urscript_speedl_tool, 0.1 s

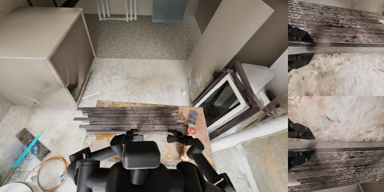R 247 1188 516, -35 77 54, -1 -58 82, 28. L -46 1188 514, 34 77 54, 1 57 -82, 27. Camera 1231, 1 79 62, 100 -2 0

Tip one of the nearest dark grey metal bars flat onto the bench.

speedl(in_tool([0.016, -0.012, 0.006, 0.00, 0.00, 0.00]), a=5) # right
rq_move(191) # right
speedl(in_tool([-0.021, 0.019, -0.001, 0.00, 0.00, 0.00]), a=5) # left
rq_move(193) # left
